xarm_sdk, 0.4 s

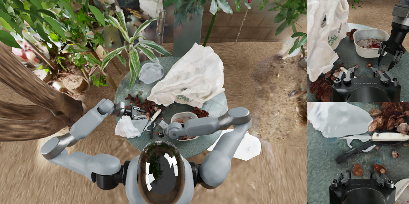R 296 -9 43, 20 28 -94, 80 -60 -1, 41. L 387 91 165, 6 -81 -58, -100 -7 1, 41. Camera -19 13 1313, 41 2 -91, 2 -100 -2
right.set_servo_cartesian([295.8, -9.2, 43.0, -179.5, -20.3, 53.0])
right.set_gripper_position(339)
left.set_servo_cartesian([387.4, 91.1, 165.1, 179.3, -54.3, -85.3])
left.set_gripper_position(342)

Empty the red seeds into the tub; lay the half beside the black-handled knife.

right.set_servo_cartesian([296.6, -9.7, 82.2, -179.7, -23.2, 53.2])
right.set_gripper_position(349)
left.set_servo_cartesian([387.7, 91.8, 166.0, 179.6, -54.3, -85.5])
left.set_gripper_position(349)
